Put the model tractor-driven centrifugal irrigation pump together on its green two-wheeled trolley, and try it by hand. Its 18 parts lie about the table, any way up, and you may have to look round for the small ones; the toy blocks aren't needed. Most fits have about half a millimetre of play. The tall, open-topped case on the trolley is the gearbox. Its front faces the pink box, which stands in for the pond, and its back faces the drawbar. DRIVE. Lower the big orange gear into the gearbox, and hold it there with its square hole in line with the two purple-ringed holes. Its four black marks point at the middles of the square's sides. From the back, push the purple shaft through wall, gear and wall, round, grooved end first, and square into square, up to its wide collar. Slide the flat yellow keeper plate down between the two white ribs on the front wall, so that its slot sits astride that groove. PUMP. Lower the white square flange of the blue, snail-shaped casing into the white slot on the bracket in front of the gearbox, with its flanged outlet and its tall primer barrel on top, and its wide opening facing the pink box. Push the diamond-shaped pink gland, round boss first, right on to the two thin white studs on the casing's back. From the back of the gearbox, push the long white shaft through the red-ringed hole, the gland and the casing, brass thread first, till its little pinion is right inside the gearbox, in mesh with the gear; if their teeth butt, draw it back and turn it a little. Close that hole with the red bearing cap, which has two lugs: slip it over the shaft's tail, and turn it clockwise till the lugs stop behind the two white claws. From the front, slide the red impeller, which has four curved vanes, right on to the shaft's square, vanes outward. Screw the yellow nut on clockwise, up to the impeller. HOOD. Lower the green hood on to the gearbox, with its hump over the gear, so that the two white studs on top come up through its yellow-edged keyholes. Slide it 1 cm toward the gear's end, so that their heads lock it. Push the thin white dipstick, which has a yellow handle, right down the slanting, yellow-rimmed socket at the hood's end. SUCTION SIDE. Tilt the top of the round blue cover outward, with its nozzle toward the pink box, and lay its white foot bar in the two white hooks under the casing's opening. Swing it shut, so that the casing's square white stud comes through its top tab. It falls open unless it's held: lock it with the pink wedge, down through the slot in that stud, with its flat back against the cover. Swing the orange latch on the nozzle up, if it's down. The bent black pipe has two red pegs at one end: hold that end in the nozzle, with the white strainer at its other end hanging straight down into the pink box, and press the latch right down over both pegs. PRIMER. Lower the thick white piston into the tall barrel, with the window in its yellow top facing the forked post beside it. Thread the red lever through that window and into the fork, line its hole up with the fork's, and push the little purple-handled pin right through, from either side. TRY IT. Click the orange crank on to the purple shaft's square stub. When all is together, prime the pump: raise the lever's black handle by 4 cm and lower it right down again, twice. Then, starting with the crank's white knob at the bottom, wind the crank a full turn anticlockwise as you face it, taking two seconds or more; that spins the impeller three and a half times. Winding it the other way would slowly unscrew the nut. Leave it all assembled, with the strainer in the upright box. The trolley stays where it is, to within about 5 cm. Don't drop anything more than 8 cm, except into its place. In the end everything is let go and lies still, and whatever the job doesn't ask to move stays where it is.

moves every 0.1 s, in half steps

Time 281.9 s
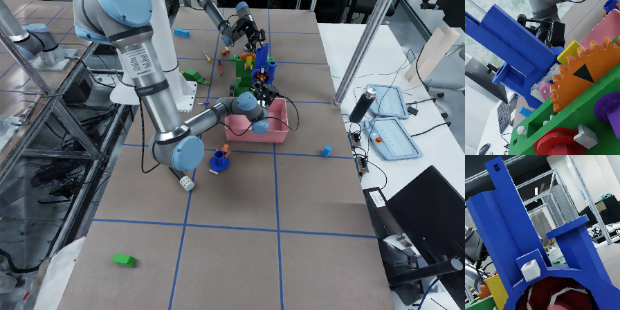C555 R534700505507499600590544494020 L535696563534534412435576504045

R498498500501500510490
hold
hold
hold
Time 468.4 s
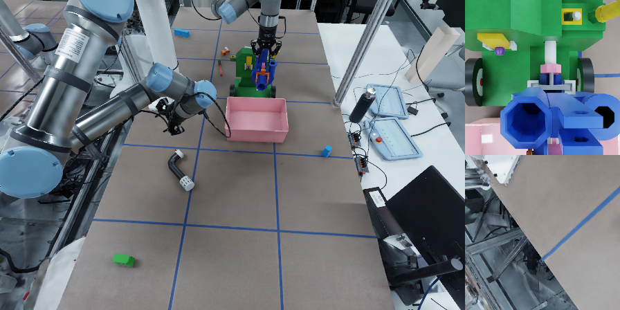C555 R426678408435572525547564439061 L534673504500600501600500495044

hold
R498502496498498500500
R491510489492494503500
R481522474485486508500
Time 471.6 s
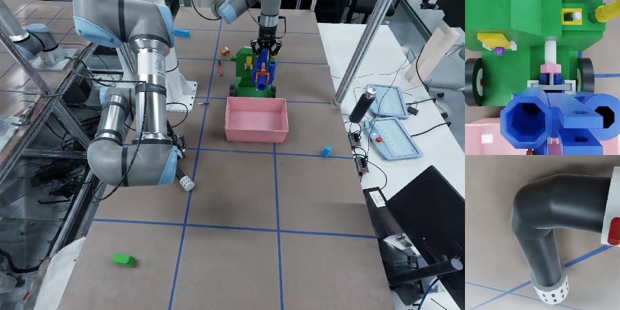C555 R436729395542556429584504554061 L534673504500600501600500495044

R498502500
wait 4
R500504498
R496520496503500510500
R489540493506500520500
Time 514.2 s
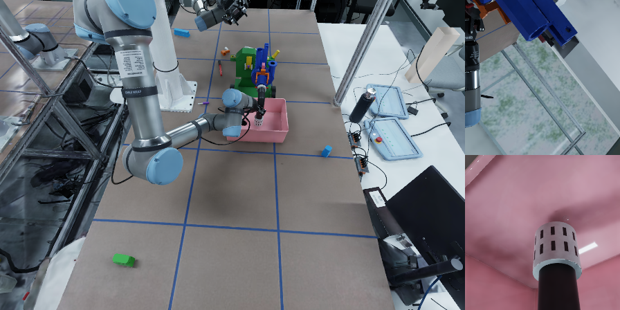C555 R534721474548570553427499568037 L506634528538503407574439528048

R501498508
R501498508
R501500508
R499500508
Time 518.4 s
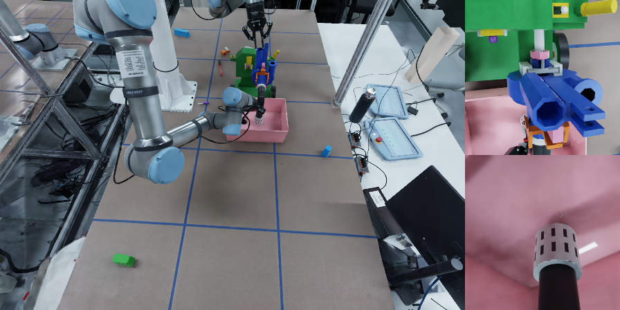C555 R534722476548570553427499568037 L528656508520595476597478493028

L521538486527494513500
L517530488523496510500
L515532491523496510500
L513534491521498510500
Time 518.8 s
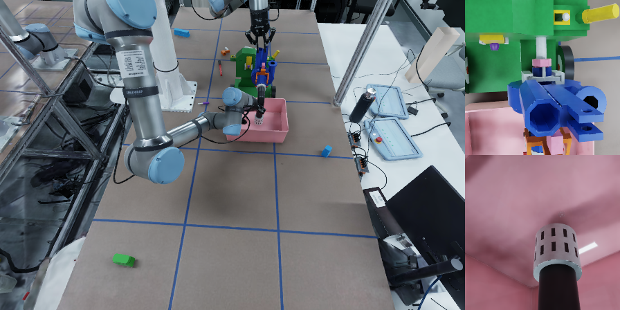C555 R534722476548570553427499568037 L530661506515598488599484493028

L513538491523498512500
L513542489523496512500
L511538491523496510500
L509540491521496510500
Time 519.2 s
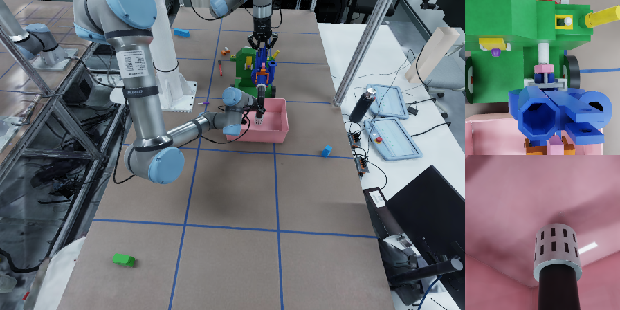C555 R534722476548570553427499568037 L532666505510599497599490493028

L508540495521496510500
L508544495521498510500
L508544497521498510500
L508544497521498510500
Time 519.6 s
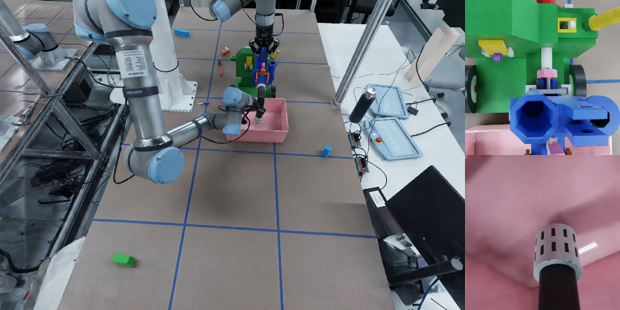C555 R534722476548570553427499568037 L533671505506600506600494494028

L506540497519498508500
L504538500515498507500
L502536502513498507500
L502534502511498505500
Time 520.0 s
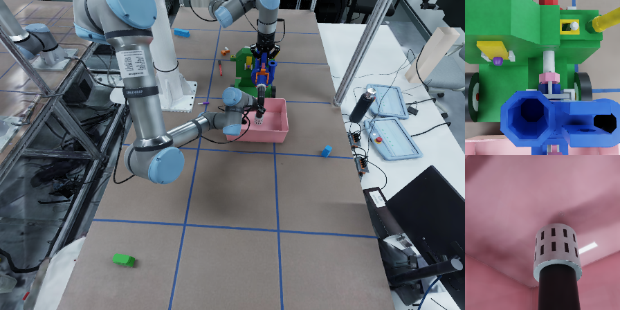C555 R534721476548570553427499568037 L534676505503599513600498495028

L500530502509498505500
L500528502506500503500
L500524502506500503500
L500520502
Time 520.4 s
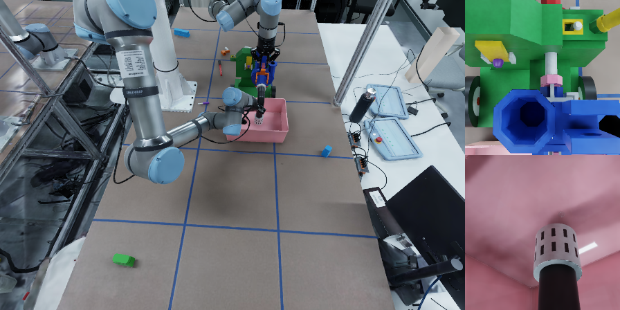C555 R534721476548570553427499568037 L534679505501599516600500495028

L500518502
L500516502
L500516500
L500516502
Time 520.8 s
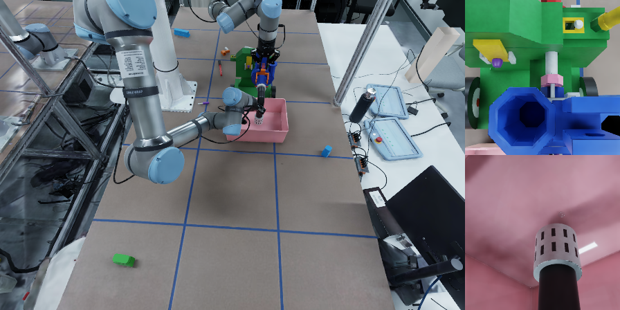C555 R534721476548570553427499568037 L534681505500599517600500495028

L500516504
L500518504
L500516504
L500514504
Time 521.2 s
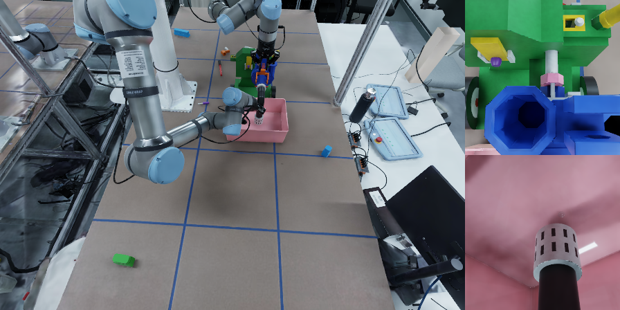C555 R534721476548570553427499568037 L534682505500599517600500495028

L500514504
L500514504
L500514504
L500512504
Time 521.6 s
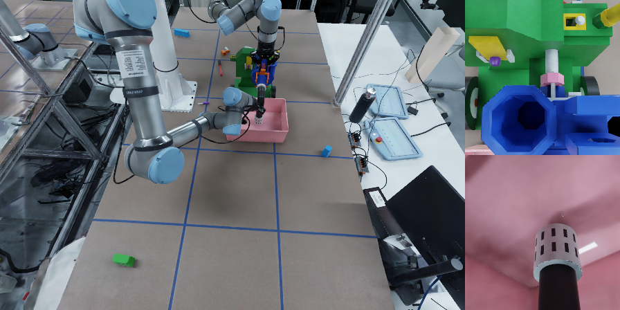C555 R534721476548570553427499568037 L534684506500599517600500495028

L500512504
L501512506
L501512506
L500514504
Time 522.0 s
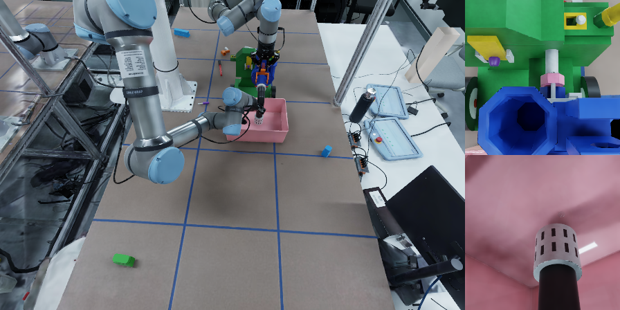C555 R534721476548570553427499568037 L534685506500598517600501495028

L500512504
L500512504
L500512504
L500510504
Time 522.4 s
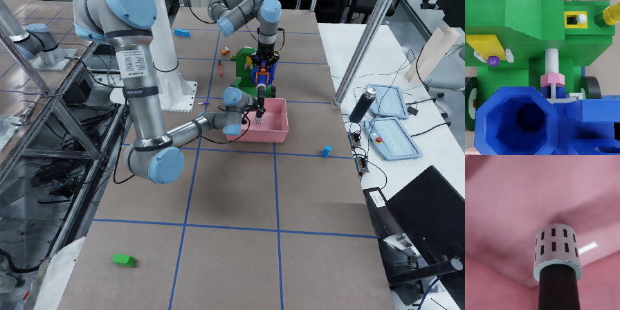C555 R534721476548570553427499568037 L534686506500599517600500495028

L500508504
L500506504
L500506502
L500504502
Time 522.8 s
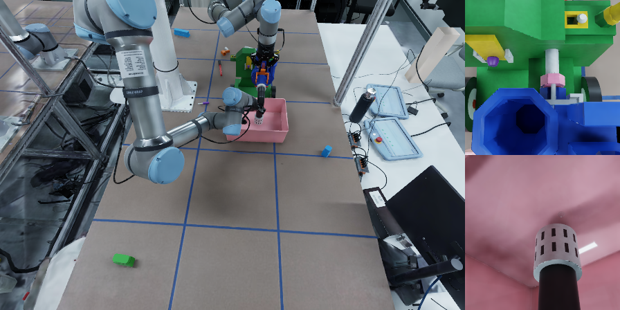C555 R534721476548570553427499568037 L534686506500598517600501495028

hold
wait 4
L499498492502500500500
L499496486506500499500
L498494478508500499500
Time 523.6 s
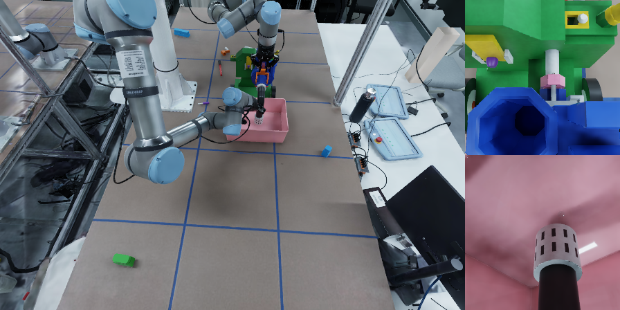C555 R534721476548570553427499568037 L534687506500598519600501495028

L497488470508500499500
L497490468510500499500
L497490466510500499500
L497494466510500499500
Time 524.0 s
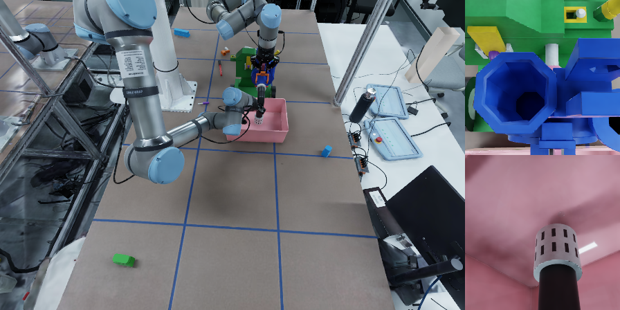C555 R534721476548570553427499568037 L534687503501597523600501495028

L497496466510500499500
L497498466510500499500
L497500466508500499500
L497498472506500499500
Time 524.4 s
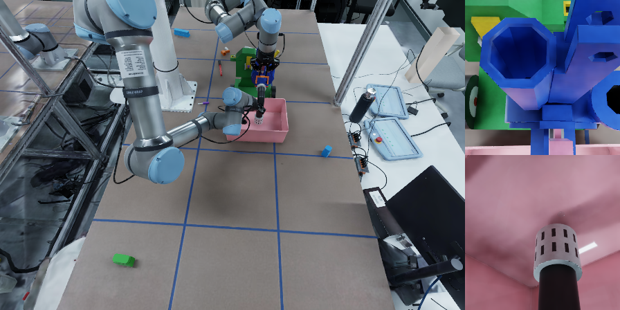C555 R534721476548570553427499568037 L534687500501596527600501495028

L498500474506500499500
L498500476
L498500478506500499500
L498502478
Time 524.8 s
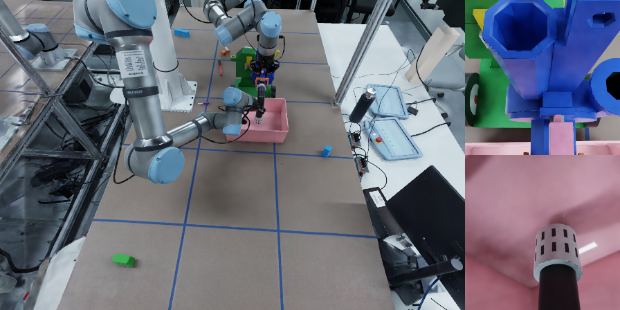C555 R534721476548570553427499568037 L533688497501596530600501496028

L498502480506500499500
L498502480
L498502482
L498502484504502500500
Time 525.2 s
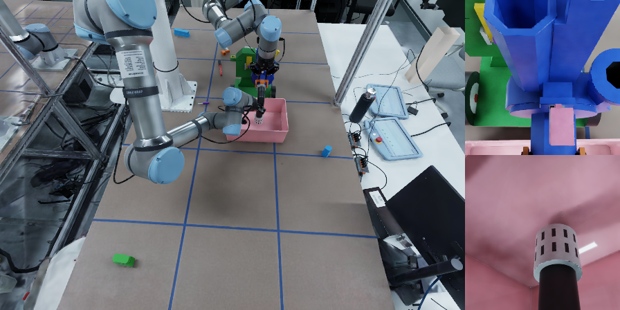C555 R534721476548570553427499568037 L533689496501595532600501496028

L498502484
L499502486
L499502486504500500500
L499502488
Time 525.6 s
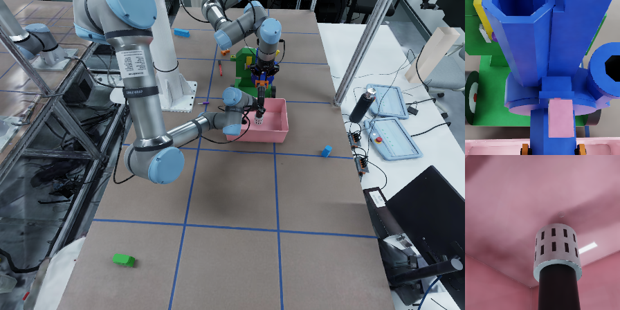C555 R534721476548570553427499568037 L533690495501594533600501495028

L499502488
L499500490
L499500490
L499500490502502500500
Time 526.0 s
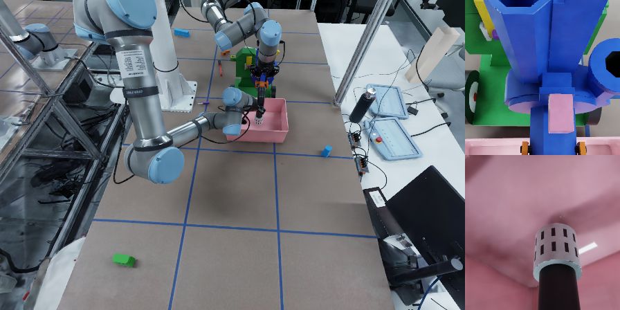C555 R534722476548570553427499568037 L533690494501594534600501496028

L499502490
L497502490
L497502490502500500500
L497502490
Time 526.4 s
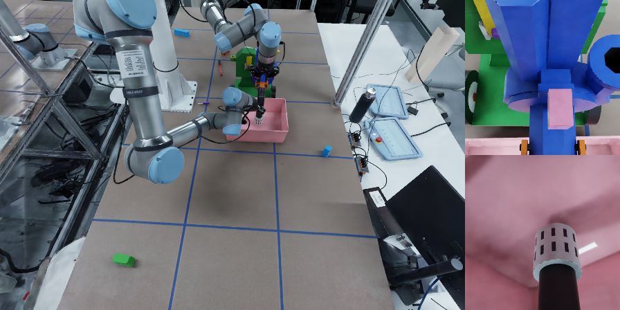C555 R534722476548570553427499568037 L534691493501594535600501495028

L497502490502500500500
L497502490
L497502490
L497502492
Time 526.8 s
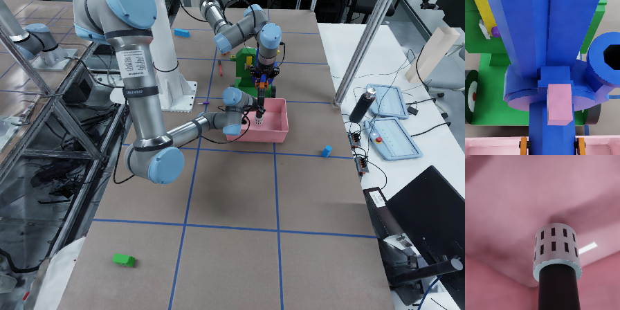C555 R534722476548570553427499568037 L534691493501593536600500496028

L497502494
L497502494
L496502496
L496502496
L496502496
L496502496
L496502496
L496502496
L496502496
L496502496
L496502496
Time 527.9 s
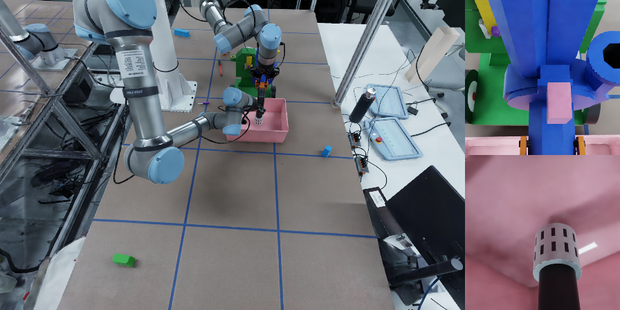C555 R534722476548570553427499568037 L534691492501593536600500495028

R502498500500500500514 L496502496
R502498500500500500512 L496502496
R502498500500500500512 L496502496
R502498500500500500512 L496500496
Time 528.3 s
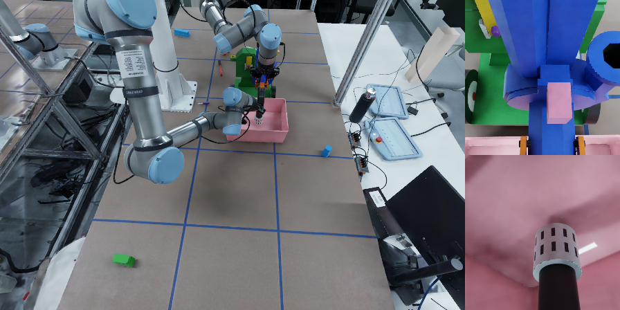C555 R534721476548570553427499568043 L534691492502593536600500495028

R495490494500500500512 L495496494
R490484483 L497490494
R486478477 L497486492
R485476471 L497482490
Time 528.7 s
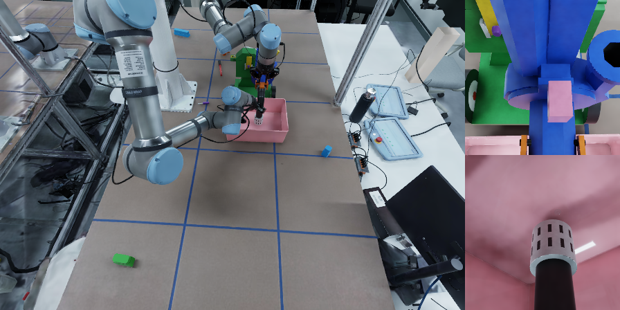C555 R533719476548570553426499568049 L533691492501593536600500496028

R485476471 L497480490
R485478473 L499478490
R488480475 L499478490
R488482479 L499482492
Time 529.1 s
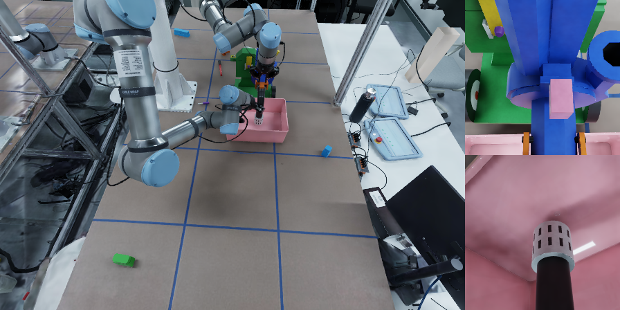C555 R531717474548570553426499568049 L533689491501593536600501495028

R490482481 L501486494
R492482483 L502488496
R494484484 L502490496
R495484486 L502490496
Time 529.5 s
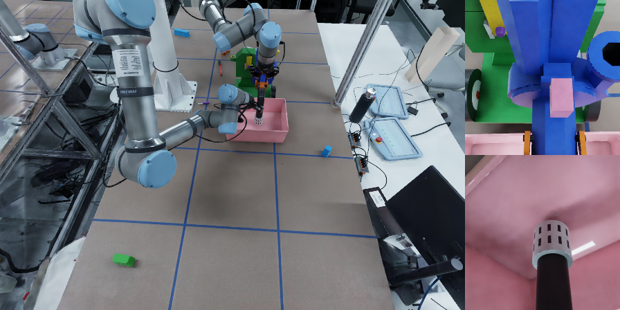C555 R529714472548570553426499568049 L533689491501593536600501495028

R497486486 L502492496
R497488486 L502494498
R497490488 L502496500
R497492488
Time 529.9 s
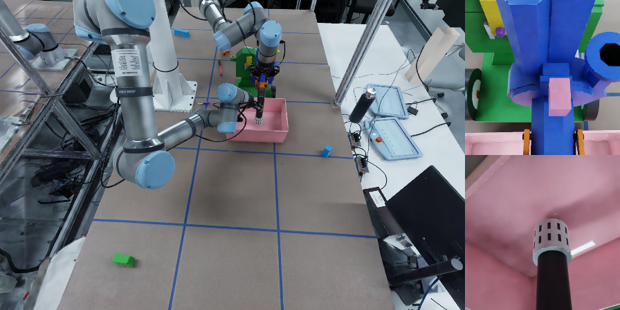C555 R529712472548570553426499568049 L533688491501593536600500495028

R499492488
R499494488
R499494490
R499494490
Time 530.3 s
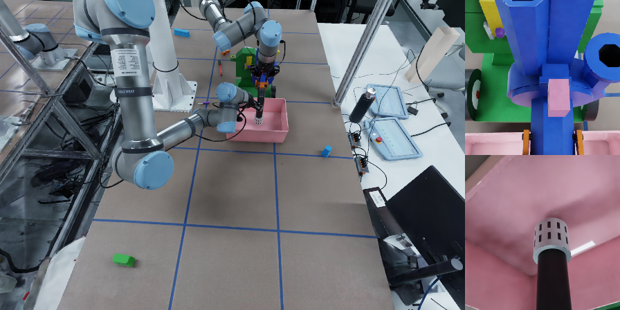C555 R528711471548570553426499568049 L533687491501593536600500495028

R499494490
R499496490
R499496490
R499496490
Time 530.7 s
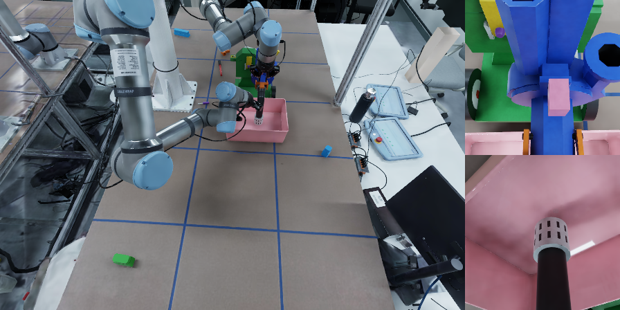C555 R528710471548570553426499568049 L533687491501593536600500495028

R499496490
R499496490
R499496490
R499496490
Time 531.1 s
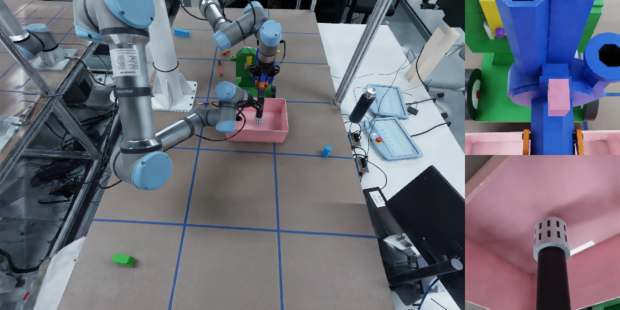C555 R528709470548570553426499568049 L533687491501593536600500495028

R501498492
R501498492
R501500492
R501502492
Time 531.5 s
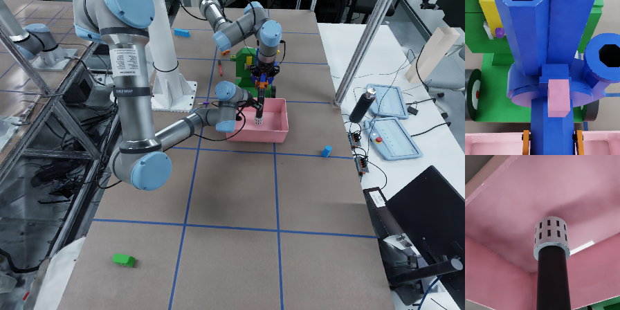C555 R527709470548570553426499568049 L533688491501593536600500495028

R501502494
R502502496
hold
hold
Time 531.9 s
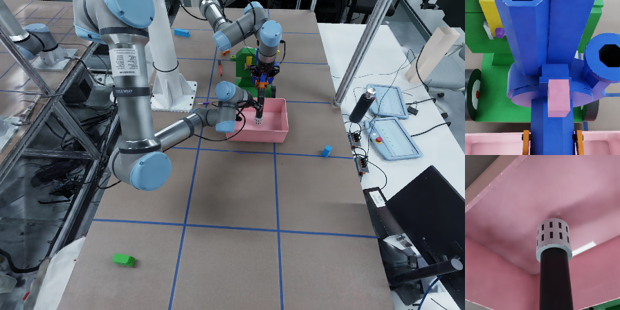C555 R528709469548570553427499568049 L533688491501593536600500495028

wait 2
L520494504500504498500
L575476523495516490500
L653446550490534479500
L735404586485550465500
L706412577487544469500
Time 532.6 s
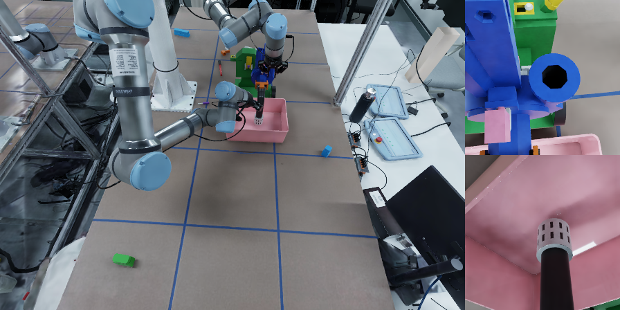C555 R528709469548570553427499568049 L548683495512594532598493484028

L743376605490554461500
L681400583493540471500
L705366609496548462500
L653394586499536470500
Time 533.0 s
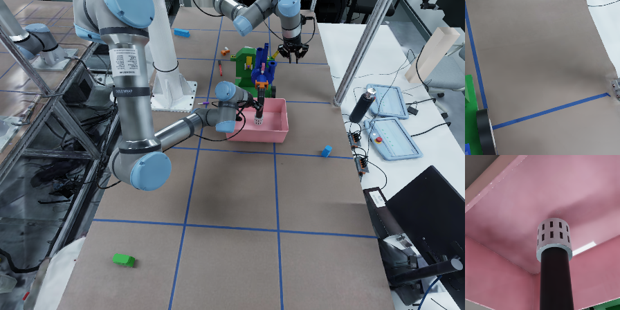C555 R528709469548570553427499568049 L573670506530592524592479466028

L671366608502542462500
L664356615504540461500
L641366605507536465500
L602398579505526473500
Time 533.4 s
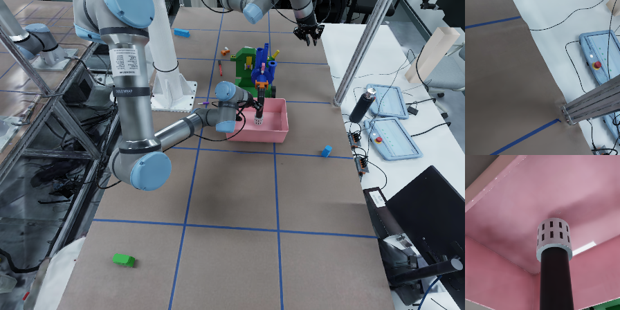C555 R528709469548570553427499568049 L592655518547586519581467451028

L563434552504516483500
L535462529501508490500
L518478516501504494500
L509488509
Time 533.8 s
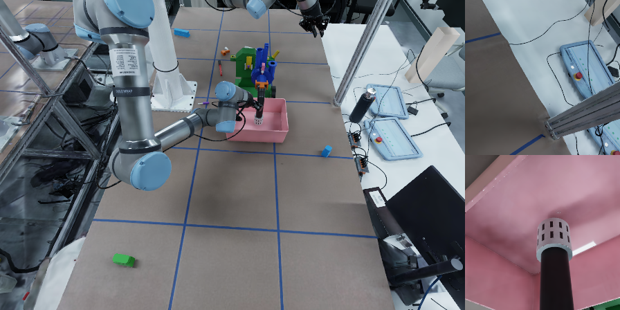C555 R528709469548570553427499568049 L597649523552583518576463447028

L507492505
L504494504
L502496502
hold
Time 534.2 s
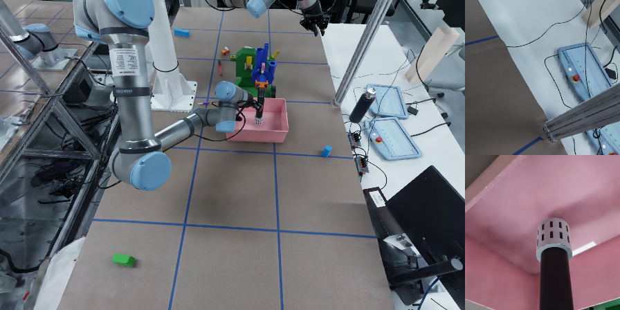C555 R528709469548570553427499568049 L598648524553583518576463446028

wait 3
L500524516499494506500
L498586566500480516500
L492674645499458532500
L491664639499460530500
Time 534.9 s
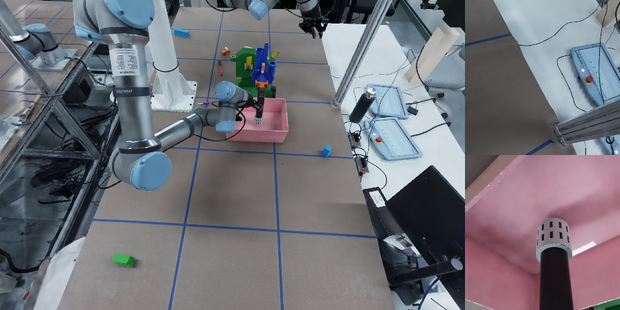C555 R528709469548570553427499568049 L598657530547586521581467452028

L474732713500438542500
L476682671499450534500
L450742748500424546500
L455688699501440536500
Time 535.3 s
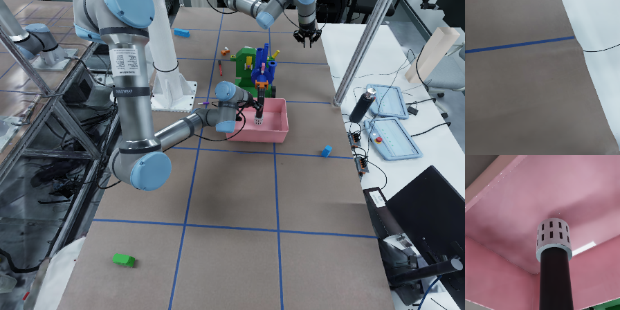C555 R528709469548570553427499568049 L595679550530591528593479470028

L464640652501454526500
L433682717503430536500
L444640672503444528500
L401696761506412542500
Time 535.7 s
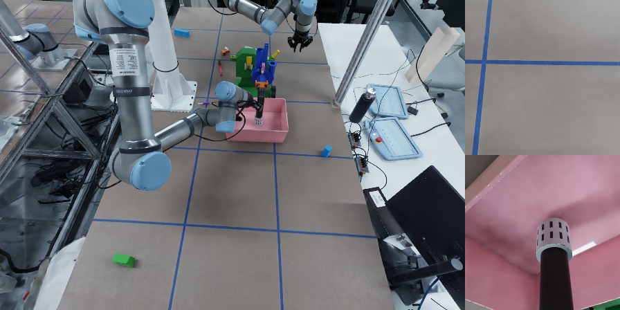C555 R528709469548570553427499568049 L588702577506594534600495498028

L416654709505428532500
L433614659504444524500
L399636707509424529500
L419604661508440523500
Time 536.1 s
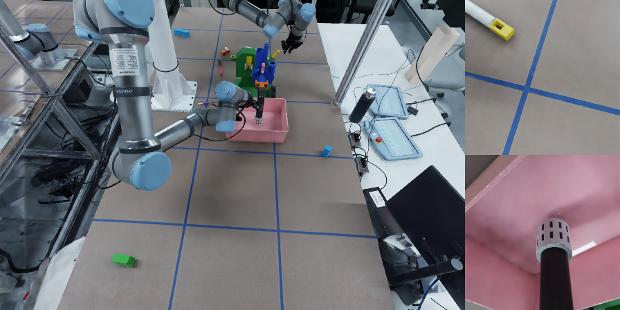C555 R528709469548570553427499568049 L578719601484592535596507527028

L380632718511414531500
L404602672510432525500
L380610698513418527500
L378600693515418527500
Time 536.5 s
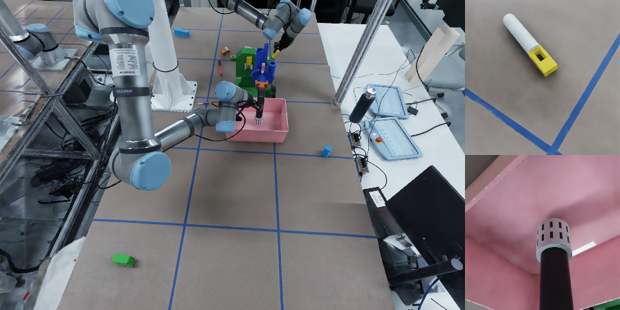C555 R528709469548570553427499568049 L567732621465588531584515552028

L392584667512426523500
L419558620510446517500
L449536573507466509500
L474518539505482506500
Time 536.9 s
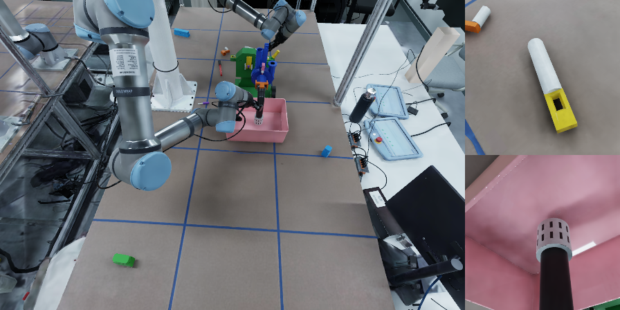C555 R528709469548570553427499568049 L555741640450583523564518574028

L486510519502492502500
L495504509
L496502504
hold
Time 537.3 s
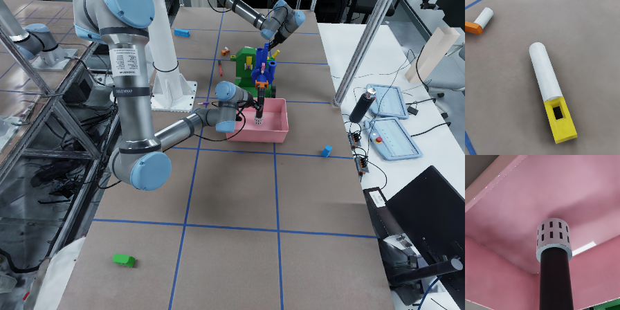C555 R528709469548570553427499568049 L554742642448583523562518576028

hold
hold
hold
L502500498500500500515
L502500498500500500515
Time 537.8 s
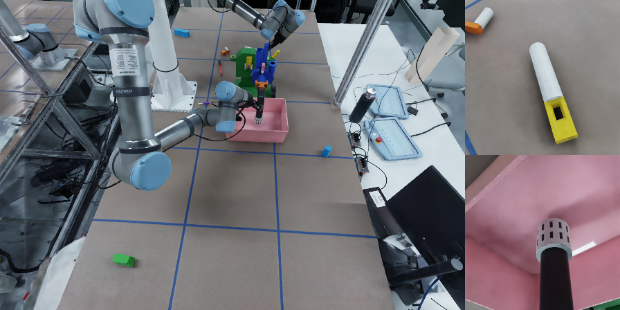C555 R528709469548570553427499568049 L553742642449583523562518576028

L502500500500500500515
L502500500500500500515
L502500498500500500509
hold
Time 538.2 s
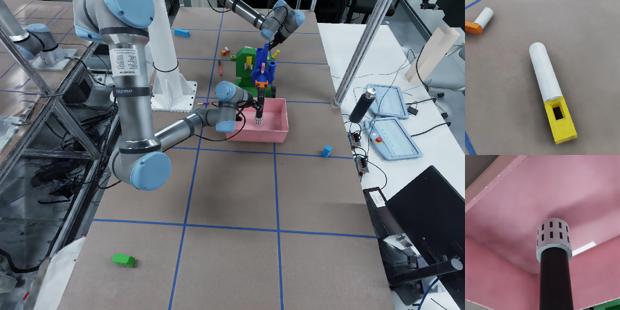C555 R528709469548570553427499568049 L554742642448583523562518576043

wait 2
L478520522515486507500
L435550560544462516500
L411564581560450520500
L418556570554456519500
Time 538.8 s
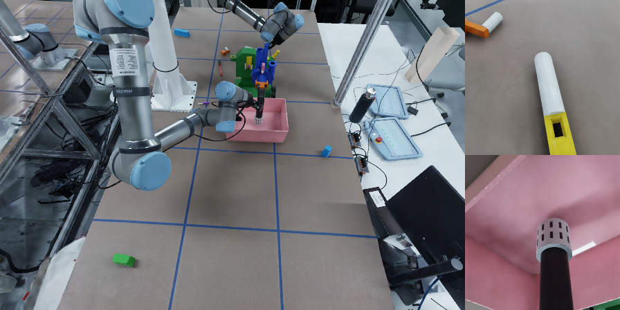C555 R528709469548570553427499568049 L549746647442577526552510585043

L439540550539468512500
L462522528523482508500
L479512514513492505500
L488506505506496501500
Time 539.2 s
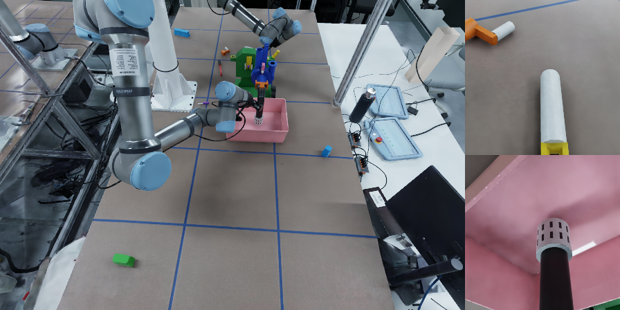C555 R528709469548570553427499568049 L543750652436571529543501590043

L492504503
L494502501
hold
hold
